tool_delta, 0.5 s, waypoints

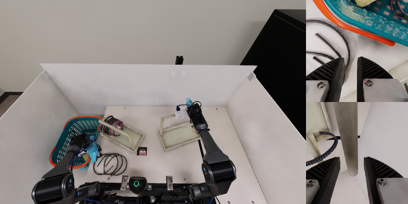R 260 683 487, 25 79 56, -28 -50 82, 39. L -350 870 274, 7 100 6, -35 -3 94, 19. Camera 923, 1 77 64, 100 -1 0

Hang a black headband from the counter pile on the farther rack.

R500501500500500500461 L504496528501501500499
